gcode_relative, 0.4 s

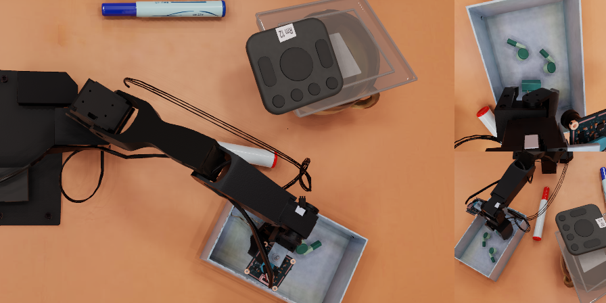R 161 -114 28, 1 -2 -100, -64 -77 1, 37. Camera -23 -113 704, 21 12 -97, 98 -5 20

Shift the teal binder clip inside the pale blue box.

G91 G1 X1.6 Y-1.5 Z-5.6 A-0.2 B-0.3 C0.0 S38.0
